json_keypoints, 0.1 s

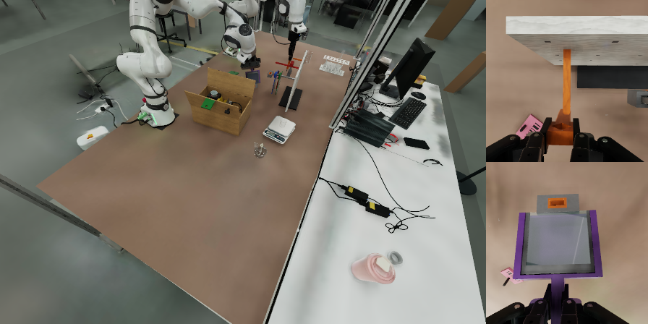R 317 87 161, -5 54 -84, -88 -43 -22, 15. L 522 288 214, 10 2 -99, 13 -99 0, 27. Camera 847 -1159 868, -23 55 -81, 88 47 7
{"right": {"points": [322.8, 21.6, 261.9, 331.9, 94.1, 165.1, 301.1, 79.0, 157.3]}, "left": {"points": [510.0, 286.2, 333.7, 525.0, 264.8, 214.3, 519.0, 311.5, 214.4]}}

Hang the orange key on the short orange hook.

{"right": {"points": [375.0, 49.1, 289.1, 375.9, 125.1, 195.6, 356.0, 121.5, 194.7]}, "left": {"points": [511.9, 284.3, 332.6, 525.5, 276.4, 213.2, 523.0, 296.2, 213.3]}}
